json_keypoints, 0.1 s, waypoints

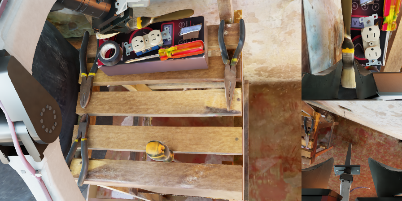R 271 -349 315, 44 0 -90, -1 -100 -1, 87. L 439 137 91, -3 -52 -86, -97 23 -11, 27. Camera 6 12 685, 37 19 -91, -25 -92 -29
{"right": {"points": [218.1, -349.7, 423.0, 271.6, -295.6, 315.9, 271.0, -402.6, 315.0]}, "left": {"points": [441.9, 199.3, 193.3, 415.9, 143.0, 87.9, 461.6, 131.9, 93.2]}}

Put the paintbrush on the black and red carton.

{"right": {"points": [218.1, -349.7, 423.1, 271.7, -295.6, 316.0, 271.2, -402.6, 315.2]}, "left": {"points": [437.2, 201.8, 184.1, 423.2, 142.9, 80.0, 442.5, 138.3, 81.9]}}
